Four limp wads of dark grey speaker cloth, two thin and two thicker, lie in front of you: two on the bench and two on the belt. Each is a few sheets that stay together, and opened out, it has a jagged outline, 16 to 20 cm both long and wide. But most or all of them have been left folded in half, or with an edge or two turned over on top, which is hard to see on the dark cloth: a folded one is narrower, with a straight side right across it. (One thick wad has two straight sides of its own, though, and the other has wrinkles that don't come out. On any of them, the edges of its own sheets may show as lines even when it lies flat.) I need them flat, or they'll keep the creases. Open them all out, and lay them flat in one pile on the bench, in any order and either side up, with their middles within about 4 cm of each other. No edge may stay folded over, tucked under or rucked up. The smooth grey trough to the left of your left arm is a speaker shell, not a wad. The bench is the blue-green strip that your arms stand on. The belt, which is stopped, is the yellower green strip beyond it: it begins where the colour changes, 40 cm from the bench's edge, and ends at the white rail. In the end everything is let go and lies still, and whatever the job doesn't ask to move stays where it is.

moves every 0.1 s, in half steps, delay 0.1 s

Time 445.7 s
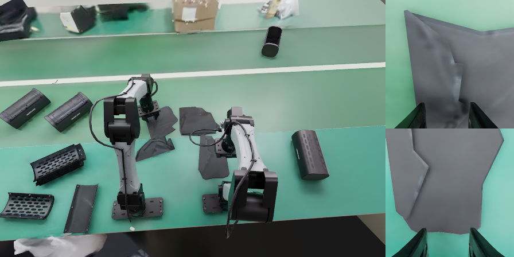C559 R528694333482598501598518500037 L448711389500600501594500535038

R451500503504556478500
R461502511508556479500
R474502519512552480500
R489500526513542484500
R490498531513536486500
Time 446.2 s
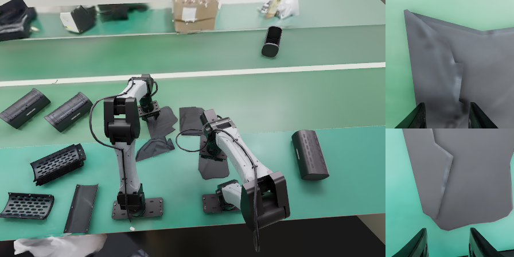C559 R517693330492600504598509480037 L448711389500600501594500535038

R490500531513530486500
R484502529513524488500
R484502528513522488500
R486500528513522488500
R486500528514520489500
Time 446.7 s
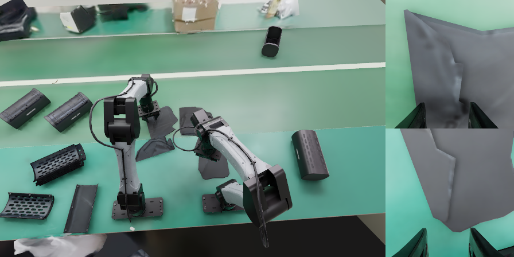C559 R514692332497600507594505467037 L448711389500600501594500535038

R486500528514520489500
R493502525512516490500
R497504524510512492500
R502504523509508494500
R500504522509506494500
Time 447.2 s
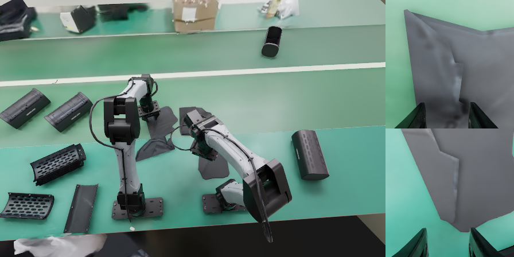C559 R512692333501600509592503461037 L448711389500600501594500535038

R500504522509504494500
R500504520509504494500
R500504518507502495500
R500502512507502497500
R500500508
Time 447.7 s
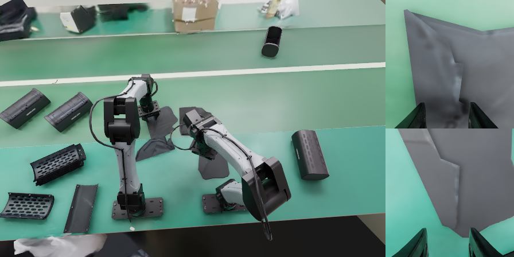C559 R512692335503599511591502459037 L448711389500600501594500535038

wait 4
L500500500
L500502500
L500504500
L500506500
L500508500
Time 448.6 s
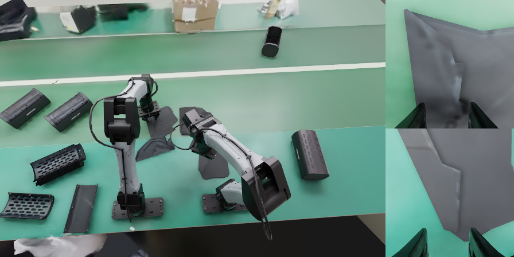C559 R512692336504599514591502459037 L448711389500600500594500535038

L500510502
L499510504
L499510506
L501510506
L501512506
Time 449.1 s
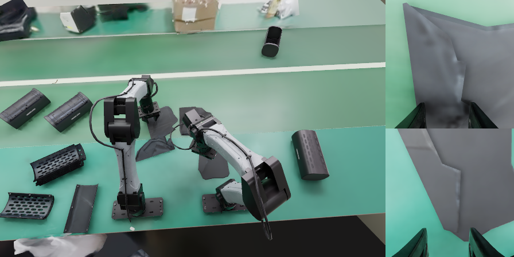C559 R512692336504599514591502459037 L448712388500600500594501535038

L501512506
L499514506
L499514506
L499516506
L499514506
